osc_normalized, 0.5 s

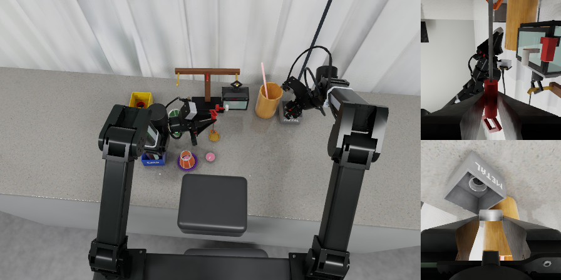R 542 -268 92, 36 33 -87, -67 74 0, 34. L 453 16 147, 22 -98 0, 98 22 0, 15. Camera -17 17 920, 45 1 -89, 2 -100 0

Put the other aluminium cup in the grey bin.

[0.102, -0.097, -0.117, -0.056, 0.051, -0.031, 0.37, 0.000, 0.000, 0.000, 0.000, 0.000, 0.000, 1.00]
